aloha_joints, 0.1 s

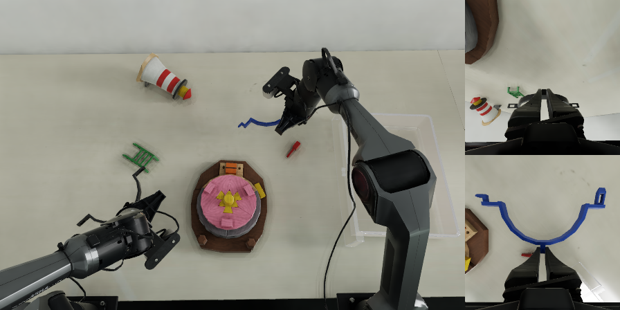R joints 15 126 -103 6 63 -36, 454 -165 75, 10 9 -99, 75 -66 2, 8. L joints -50 80 -35 33 53 63, 201 205 94, 35 27 -90, -70 71 -6, 8. Camera 9 -10 834, 42 -1 -91, -1 -100 0
[-0.868, 1.388, -0.613, 0.582, 0.933, 1.102, 0.08, 0.270, 2.205, -1.793, 0.099, 1.104, -0.634, 0.09]

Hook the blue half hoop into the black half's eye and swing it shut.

[-0.951, 1.312, -0.608, 0.575, 0.926, 1.253, 0.00, 0.273, 2.064, -1.634, 0.112, 1.106, -0.838, 0.00]
